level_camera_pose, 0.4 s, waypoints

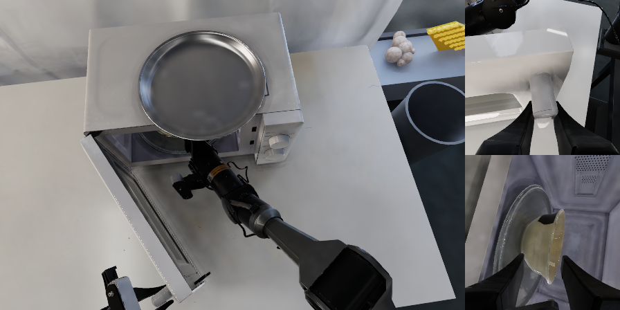R -104 669 278, -54 35 77, -19 -94 29, 43. L -126 587 -61, 66 67 34, 46 0 -89, 21. Camera 781, 0 94 34, 100 0 0
R474667320446535577481406529043 L469647235566567534546500411021

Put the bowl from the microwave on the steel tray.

R473668323446536576479407530044 L469647235566567534546500411000
